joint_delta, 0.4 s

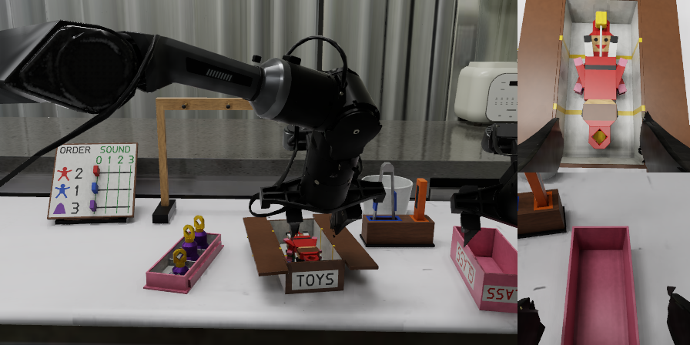R joints -17 85 -28 -37 -15 30, 342 -363 97, 76 -8 -64, -10 -100 0, 87. L joints -62 136 -117 35 66 -84, 348 -116 88, 57 9 -82, 17 -99 1, 51. Camera -271 -71 323, 97 5 -25, 5 -100 0

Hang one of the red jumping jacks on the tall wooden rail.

R500500500500500500501 L518531510510460485501
